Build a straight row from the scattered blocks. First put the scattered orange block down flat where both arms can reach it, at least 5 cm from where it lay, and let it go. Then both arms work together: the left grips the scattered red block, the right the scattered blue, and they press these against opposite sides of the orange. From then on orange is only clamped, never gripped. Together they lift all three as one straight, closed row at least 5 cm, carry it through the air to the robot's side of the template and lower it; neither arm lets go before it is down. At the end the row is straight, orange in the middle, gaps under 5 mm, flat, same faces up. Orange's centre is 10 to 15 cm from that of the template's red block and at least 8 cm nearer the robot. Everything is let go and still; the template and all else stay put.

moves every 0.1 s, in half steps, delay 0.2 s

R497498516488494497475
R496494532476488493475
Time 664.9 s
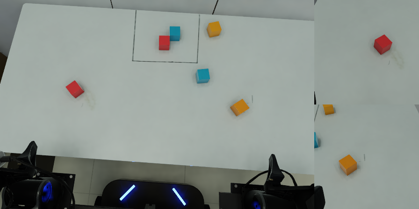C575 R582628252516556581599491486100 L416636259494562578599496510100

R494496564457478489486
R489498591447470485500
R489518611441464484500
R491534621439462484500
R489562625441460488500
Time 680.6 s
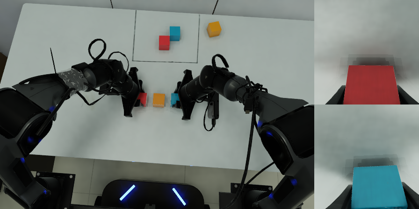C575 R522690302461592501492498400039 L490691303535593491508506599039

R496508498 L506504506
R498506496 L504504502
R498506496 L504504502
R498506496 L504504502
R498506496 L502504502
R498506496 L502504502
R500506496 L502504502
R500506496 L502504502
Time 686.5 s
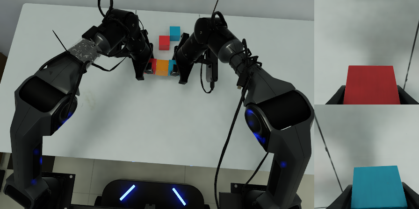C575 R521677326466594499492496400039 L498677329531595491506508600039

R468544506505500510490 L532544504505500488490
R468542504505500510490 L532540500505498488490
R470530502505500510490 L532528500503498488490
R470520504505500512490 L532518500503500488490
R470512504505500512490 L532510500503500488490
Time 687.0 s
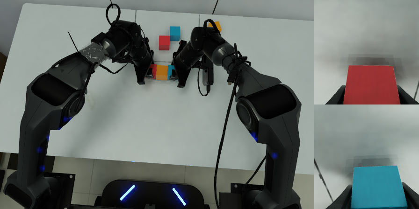C575 R520689327467594498492495400039 L498690329530595490507508599039

R468510502505500510490 L532508500505498488490
R470508500504500508490 L532508496503498490490
R470506496502500508490 L532506492502498492490
R470506494500500508490 L529506490502500492490
R470506494500502506490 L529506490500500492490
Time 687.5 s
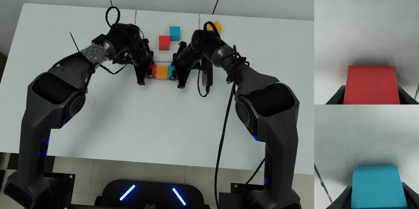C575 R520691328465594500493497400039 L498691331532594492507506600039

R470506494500502506490 L529506490500500492490
R470506494500500506490 L529506490500500494490
R470506494500500506490 L529506490500500494490
R470506494500500506490 L529506490500500492490
R486504497500500506490 L514502495500500492490
R500500500500500506490 L498500500500500494490
R500500500500500506526 L500500498500498494527
R498500500500502506526 L502500498500498494527
R498500498500502504523 L502500498500498496523
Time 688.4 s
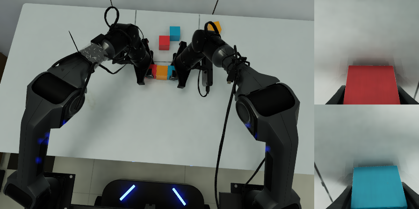C575 R520691328463593500493497400041 L498691331534594492507506600042

R496498498500500504505 L504494502502500496505
R496496500 L504492504
R496496500 L504492504
L504492502
R506482502 L496478502
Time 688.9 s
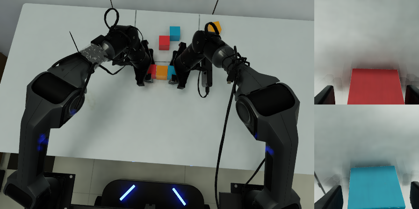C575 R520692328462593499493497400064 L498692330534594491507507600065

R512468501 L490462503
R524444499 L478440503
R532424496 L468428500
R551420483 L447426489
R564424472 L431430480
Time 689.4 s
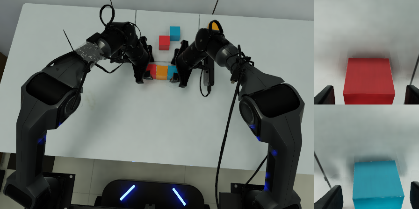C575 R522686328461592501492498400064 L496685332537593494506504600065

R568438468 L428440476
R564446470 L434450476
R549458475 L449462481
R537466480 L461472482
R523478485 L479482485
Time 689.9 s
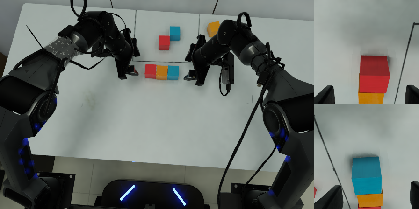C575 R534674324460592501491498400064 L483673329536593494506504600065

R513488489 L489490489
R508492492 L495494490
R506492494 L498496492
R506492496 L498496492
R504492496 L498496494
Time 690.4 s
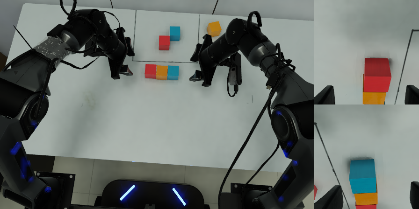C575 R536672323460592501491497400064 L481671328536593494506504600065

R504494496 L498498496
R504494498
hold
hold
hold
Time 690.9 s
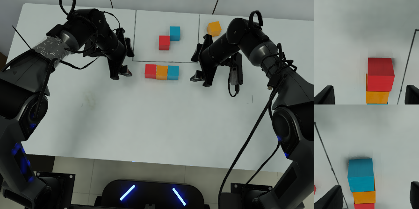C575 R536671322461592500492497400064 L481671327536593493507505600065

hold
hold
hold
hold
hold
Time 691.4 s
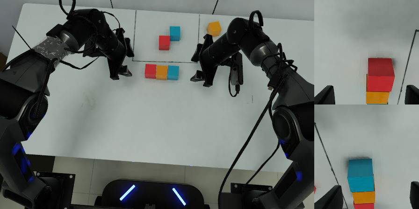C575 R536671322461592500492497400064 L481671327536593493507505600065

hold
hold
hold
hold
hold
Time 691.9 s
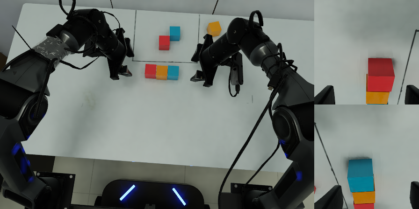C575 R536671322461592500492497400064 L481671327536593493507505600065

hold
hold
hold
hold
hold
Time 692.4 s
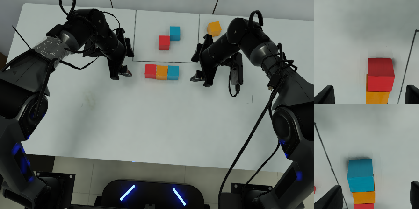C575 R536671322461592500492497400064 L481671327536593493507505600065

done
